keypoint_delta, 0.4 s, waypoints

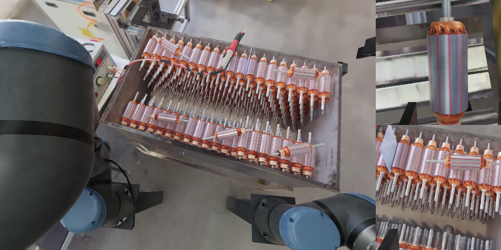R 389 309 261, 6 86 51, 99 -1 -11, 88. L -664 499 10, -1 100 0, 41 0 91, 66. Camera 793, -4 94 34, 100 4 0

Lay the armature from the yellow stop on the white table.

L494507498506500503501500495
